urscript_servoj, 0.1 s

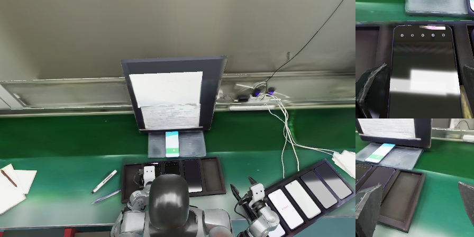R joints 16 -15 -70 -39 24 47 80, 168 -276 171, 88 39 -26, 39 -92 -7, 80. L joints -5 30 -18 -41 -66 51 67, 257 119 35, 76 5 -65, 6 -100 0, 79. Camera -113 -19 1086, 56 1 -83, -1 -100 -2
servoj([0.2858, -0.2546, -1.2242, -0.6856, 0.4187, 0.8254, 1.3888]) # right
rq_move(0) # right
servoj([-0.0955, 0.5162, -0.3190, -0.7194, -1.1464, 0.8896, 1.1769]) # left
rq_move(2) # left

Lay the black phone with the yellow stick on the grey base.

servoj([-0.0903, 0.5164, -0.3275, -0.7037, -1.1248, 0.8779, 1.1601]) # left
rq_move(0) # left
